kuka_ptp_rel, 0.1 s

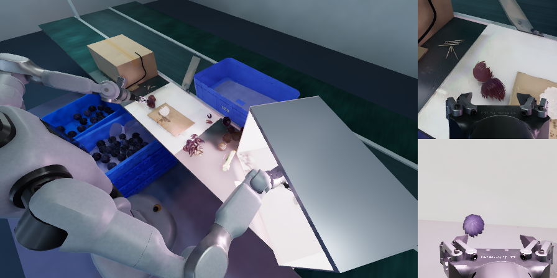R joints -33 37 -10 65 77 -14 32, 677 -627 96, 74 -45 -50, -53 -85 0, 90. L joints 4 -14 61 -112 -115 5 -55, 527 395 110, 63 23 -74, 34 -94 0, 80. Camera 139 -503 872, 45 37 -81, 65 -76 1

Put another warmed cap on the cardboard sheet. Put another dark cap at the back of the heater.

R: PTP_REL {A1 -5.16, A2 -2.17, A3 3.73, A4 4.32, A5 1.87, A6 0.56, A7 2.35}
R: GRIP(90.5)
L: GRIP(79.9)
